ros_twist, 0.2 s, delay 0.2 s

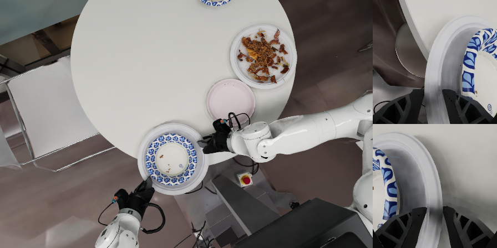R 304 19 48, 33 49 -81, 7 -87 -50, 17. L 281 263 49, 42 -42 -80, 10 -86 50, 19. Camera 305 84 971, 8 -5 -100, -50 -86 0

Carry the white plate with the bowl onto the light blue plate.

right_twist: {linear: {x: 0.000, y: 0.000, z: -0.001}, angular: {x: 0.00, y: 0.00, z: 0.00}}
right_gripper: {position: 0.026}
left_twist: {linear: {x: 0.000, y: 0.008, z: -0.005}, angular: {x: 0.02, y: 0.01, z: 0.01}}
left_gripper: {position: 0.033}
